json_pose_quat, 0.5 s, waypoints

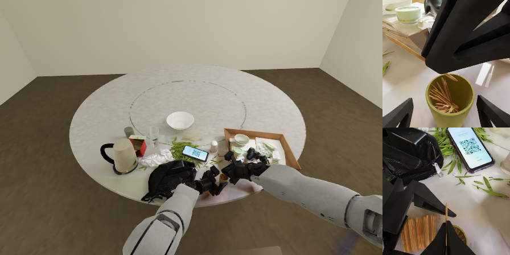R 739 -106 108, 53 59 -61, 75 -67 0, 1. L 737 -100 44, 52 -79 -31, -84 -55 0, 69. Base. Camera 154 60 871, 77 -1 -64, -1 -100 0
{"right": {"position": [0.739, -0.106, 0.108], "rotation": [0.180, -0.820, -0.366, -0.401], "gripper": 0.001}, "left": {"position": [0.737, -0.100, 0.044], "rotation": [0.278, 0.711, -0.385, 0.520], "gripper": 0.069}, "base": [0.000, 0.000, 0.000]}

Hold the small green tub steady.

{"right": {"position": [0.741, -0.108, 0.107], "rotation": [0.177, -0.820, -0.366, -0.402], "gripper": 0.000}, "left": {"position": [0.743, -0.115, 0.049], "rotation": [0.283, 0.707, -0.382, 0.524], "gripper": 0.068}}
